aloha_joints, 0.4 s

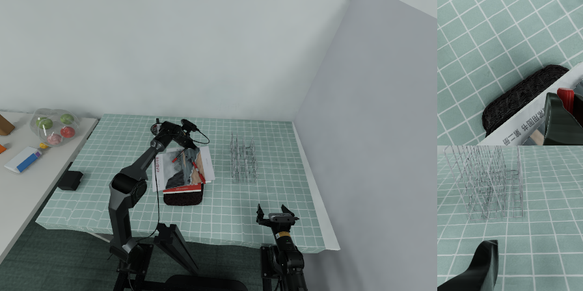R joints 4 1 2 10 20 -2, 176 -277 125, 93 8 -35, 5 -99 -10, 100. L joints -22 114 -111 1 64 13, 469 107 166, 39 -19 -90, -56 -82 -7, 13. Camera -113 -39 904, 62 0 -79, 3 -100 3
[-0.380, 1.998, -1.937, 0.015, 1.122, 0.231, 0.13, 0.062, 0.015, 0.032, 0.173, 0.356, -0.030, 1.00]

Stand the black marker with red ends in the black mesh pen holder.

[-0.309, 1.983, -1.987, 0.055, 0.962, 0.223, 0.00, 0.062, 0.015, 0.032, 0.173, 0.356, -0.030, 1.00]
